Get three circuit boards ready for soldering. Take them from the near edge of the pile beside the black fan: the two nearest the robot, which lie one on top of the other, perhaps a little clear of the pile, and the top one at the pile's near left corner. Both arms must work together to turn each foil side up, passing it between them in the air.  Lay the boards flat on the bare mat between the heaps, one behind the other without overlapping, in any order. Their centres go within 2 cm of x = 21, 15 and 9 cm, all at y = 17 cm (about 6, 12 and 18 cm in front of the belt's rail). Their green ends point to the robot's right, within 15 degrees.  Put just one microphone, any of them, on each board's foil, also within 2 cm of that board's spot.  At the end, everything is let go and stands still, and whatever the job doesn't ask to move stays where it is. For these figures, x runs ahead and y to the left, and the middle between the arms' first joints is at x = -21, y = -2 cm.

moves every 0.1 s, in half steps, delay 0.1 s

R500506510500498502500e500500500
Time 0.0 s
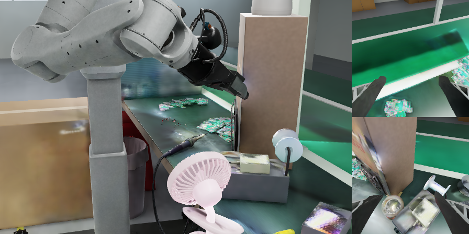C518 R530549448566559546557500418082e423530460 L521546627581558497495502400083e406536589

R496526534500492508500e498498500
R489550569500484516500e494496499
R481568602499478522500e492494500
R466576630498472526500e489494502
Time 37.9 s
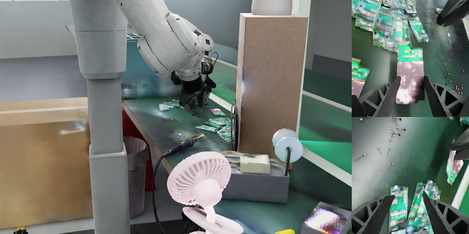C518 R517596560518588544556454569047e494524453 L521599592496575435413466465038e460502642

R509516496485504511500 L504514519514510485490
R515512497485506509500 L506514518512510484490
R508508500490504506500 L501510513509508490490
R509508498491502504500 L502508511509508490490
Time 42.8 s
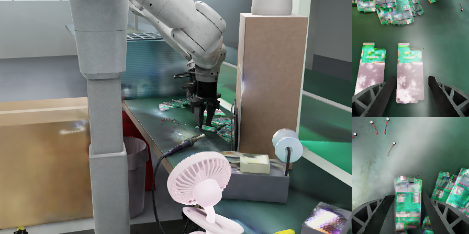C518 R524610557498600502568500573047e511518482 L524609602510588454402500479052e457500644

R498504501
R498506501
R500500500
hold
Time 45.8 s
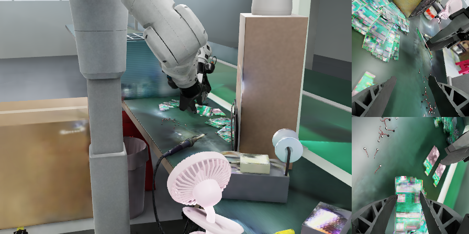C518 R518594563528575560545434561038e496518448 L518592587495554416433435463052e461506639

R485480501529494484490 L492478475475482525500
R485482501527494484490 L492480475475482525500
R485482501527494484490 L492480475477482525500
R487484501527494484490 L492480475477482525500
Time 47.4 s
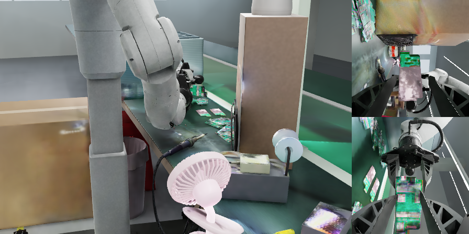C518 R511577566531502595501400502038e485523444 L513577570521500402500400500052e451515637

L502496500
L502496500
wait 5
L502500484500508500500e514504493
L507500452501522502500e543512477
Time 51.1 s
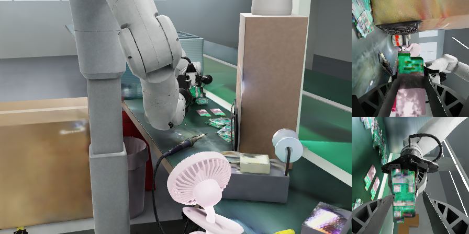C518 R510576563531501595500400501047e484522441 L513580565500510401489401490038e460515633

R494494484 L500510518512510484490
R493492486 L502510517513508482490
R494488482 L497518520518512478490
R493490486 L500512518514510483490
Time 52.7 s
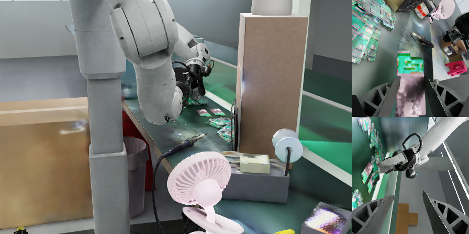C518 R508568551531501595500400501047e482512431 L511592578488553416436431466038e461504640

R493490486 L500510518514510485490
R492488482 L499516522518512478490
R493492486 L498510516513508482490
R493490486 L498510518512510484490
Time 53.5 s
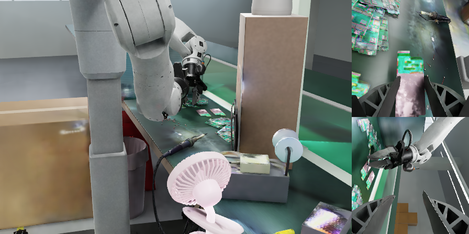C518 R507563545531501595500400501047e481506427 L510598584493571430416458466038e457499644

R493492486 L498510518512510484490
R495492488 L498508516512508486490
R493490486 L500512518514510483490
R494490484 L496512516514510483490
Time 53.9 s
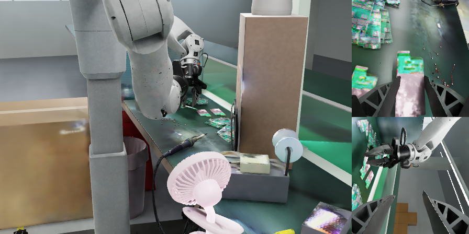C518 R506561542531501595500400501047e480503425 L510601588498580440408474469038e455497646

R493490486 L498510516513510482490
R495490488 L497510514512510484490
R495492488 L497510514512508486490
R494494490 L497508512509506488490
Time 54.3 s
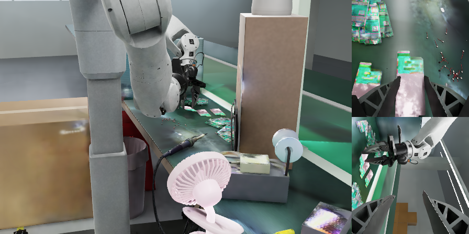C518 R506559539531501595500400501047e479500423 L510604591503585447404487474038e452495647

R495496495 L498504510506504493490
R495496495 L496506507503502497490
R496496493 L498506508503502495490
R496496491 L498508510505502495490
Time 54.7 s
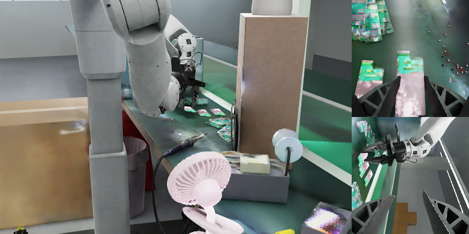C518 R506558538531501595500400501047e479499422 L510605592506586449403492476038e451495648

R496494493 L496508507505504497490
R496494493 L497508505503502497490
R495496495 L499506506503502497490
R495498495 L497504505
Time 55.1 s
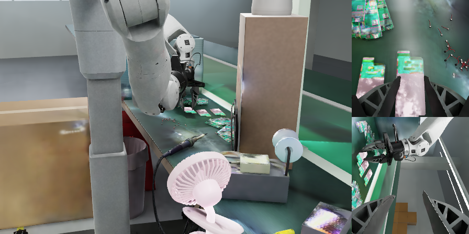C518 R505557536531501595500400501047e478497421 L510606593508587452403496478038e451495648

R495498495 L497504503502502499490
R495496495 L499506506
R495496495 L499508506500500498490
R495496495 L501508506501500496490
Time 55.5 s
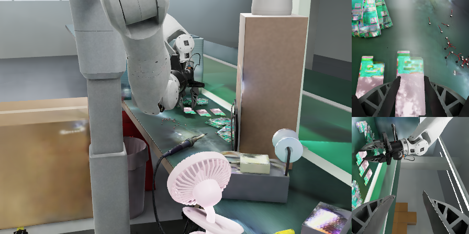C518 R505556536531501595500400501047e478496421 L510607594509588453402498478038e451495648

R495496495 L499508504
R495496495 L497508503502502499490
R496496493 L499508506
R496498493 L500508502
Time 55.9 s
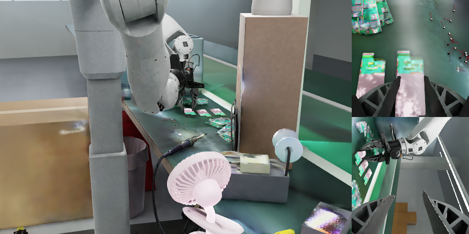C518 R505555534531501595500400501047e478495420 L510608595510588454402500479038e451495648

R497498497 L500506502
L496502499
hold
hold
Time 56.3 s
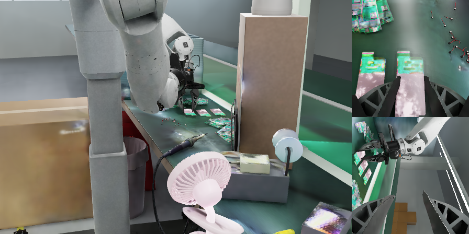C518 R505555534531501595500400501047e478494420 L510608595510588454402500479038e451495647

hold
hold
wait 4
L500500500500500498514
L500500500500500498513
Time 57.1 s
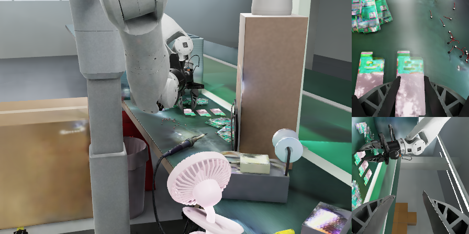C518 R504555534531501595500400501047e477494420 L510609595510588454402500479040e451495647

L500500500500500500510
hold
hold
hold
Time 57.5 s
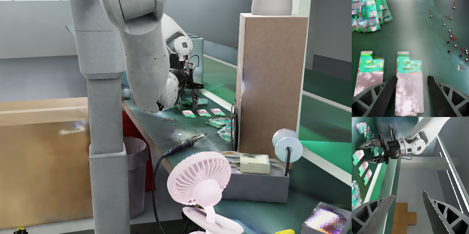C518 R504555534531501595500400501047e477494420 L510609596510588454402500479050e451495648

hold
L500492498
L500482498
L494470482507492504484
L488460466515484506484
L481450444516482504471
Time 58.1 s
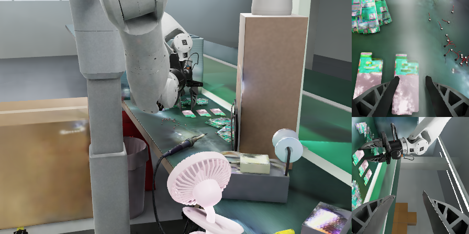C518 R504555534531501595500400501047e477494420 L508604592510591460404498473036e449493649

L477450443517480506479
L487468462509488504488
L500486484
L504498501
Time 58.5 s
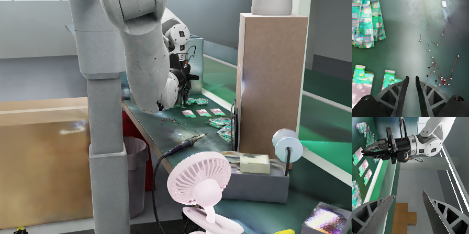C518 R504555534531501595500400501047e477494420 L505598585510594468407498464015e448492649

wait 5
L501500496e502502499
L504504483500494500500e509506496
L508510467500488500500e520514493
L503516455500484500500e530518487
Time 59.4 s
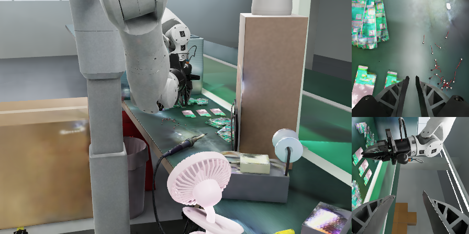C518 R504555534531501595500400501047e477494420 L507599582512594469409499459015e450494648

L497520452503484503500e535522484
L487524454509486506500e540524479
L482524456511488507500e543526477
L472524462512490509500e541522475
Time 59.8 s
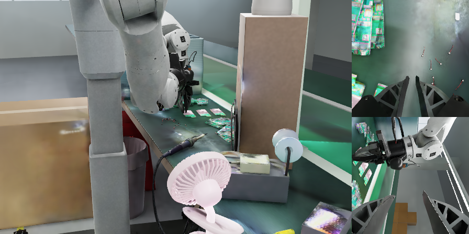C518 R504555534531501595500400501047e477494420 L506603575514596475414499449015e456497645

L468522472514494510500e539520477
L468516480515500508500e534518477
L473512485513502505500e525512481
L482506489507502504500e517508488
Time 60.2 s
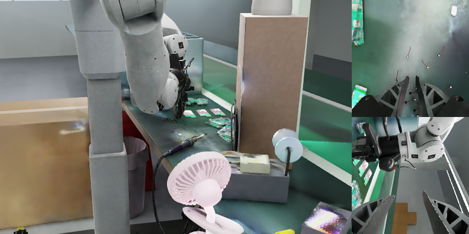C518 R504555534531501595500400501047e477494420 L500607571509599487416500445015e463501641

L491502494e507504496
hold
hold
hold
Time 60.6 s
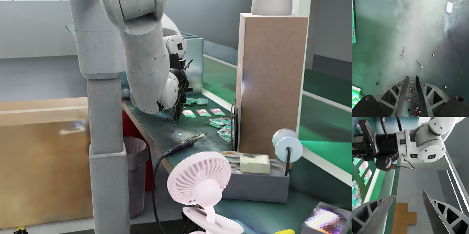C518 R504555534531501595500400501047e477494420 L499607570508599488416500446015e465501640

hold
L506502510500506500500
L512502517500512500500
L519500523502512499500
L519500523502510499500e529466501
L518500521500510500500e529466499
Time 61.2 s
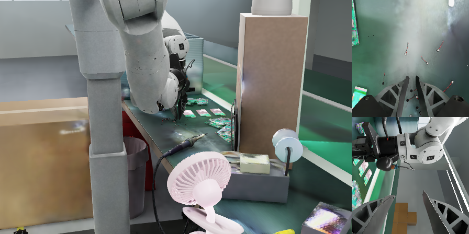C518 R504555534531501595500400501047e477494420 L500608573506599487412499452015e467498641

L520498521502510499500
L517498514500506498500
L510500509500506500500
L509500513500506500500e519478496
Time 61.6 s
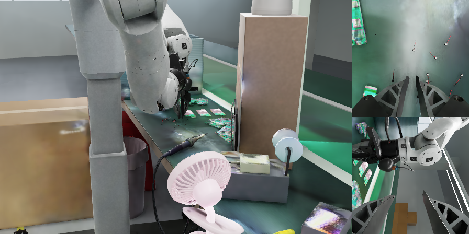C518 R504555534531501595500400501047e477494420 L503608576505599487409499458015e471493640

L510500511500506498500e521476497
L511498513502506499500
L510498509500506500500
L508500508500506500500
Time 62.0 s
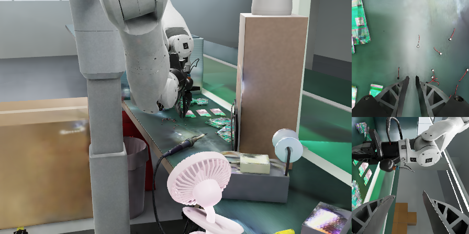C518 R504555534531501595500400501047e477494420 L504607578505599487408500462015e473490640

L508500510
L508500508500504500500
L508500508500506500500
L508500510
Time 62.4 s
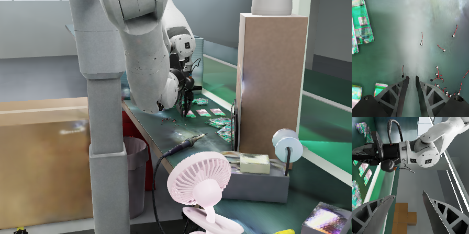C518 R504555534531501595500400501047e477494420 L506607579504599487407499464015e474489640

L508500508500504498500e514484495
L508500508500506498500e515484496
L508500510500506500500
L508500510500504500500
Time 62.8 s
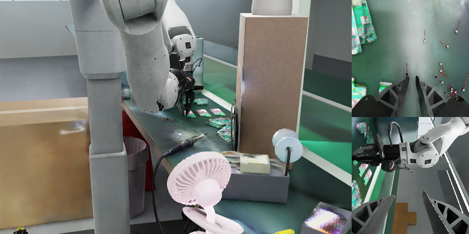C518 R504555534531501595500400501047e477494420 L507607581504599487405500468015e476487639

L504500507
hold
hold
hold
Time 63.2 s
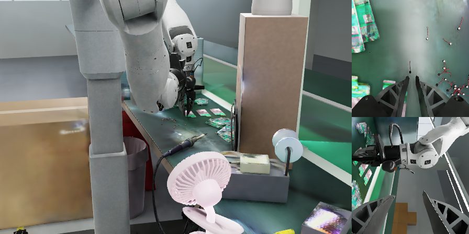C518 R504555534531501595500400501047e477494420 L507607582504599487405500469015e476486639

L501504496
L501506494
L500508492
L500506490
L502504492
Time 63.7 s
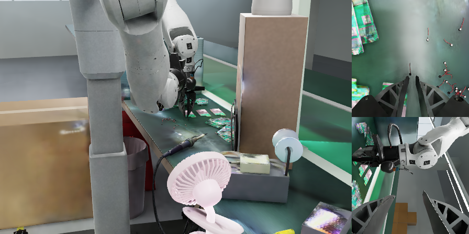C518 R504555534531501595500400501047e477494420 L508608581504599487405500469015e477487638

L501506496
L500506498
L499504498
L499504498
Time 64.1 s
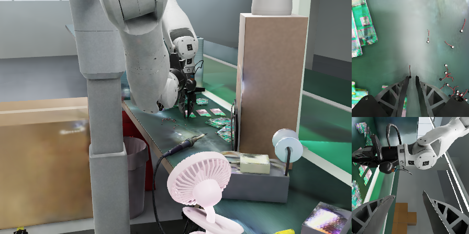C518 R504555534531501595500400501047e477494420 L508609580504599487405500469015e478487638

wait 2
L500502498
hold
L500504498
hold
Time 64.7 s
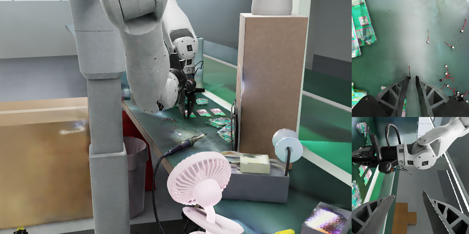C518 R504555534531501595500400501047e477494420 L508610580504599487405500469015e478488638

hold
L500500500
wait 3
L500500500500500500495
L500500500500500500495
L500500500500500500495
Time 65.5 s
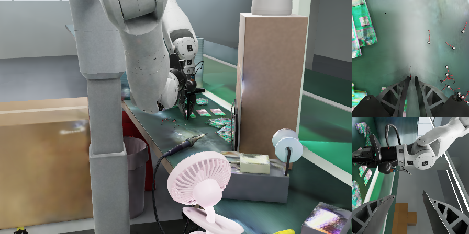C518 R504555534531501595500400501047e477494420 L508610580504599487405500469012e478488638

L498500500500500500495
L498500500500500500495
hold
hold
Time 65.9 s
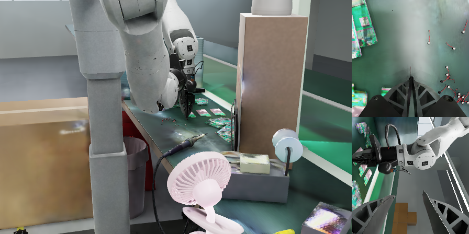C518 R504555534531501595500400501047e477494420 L508610580505599487405500469002e478488638

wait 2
L501490502
L501482504
L506462534
L509448564
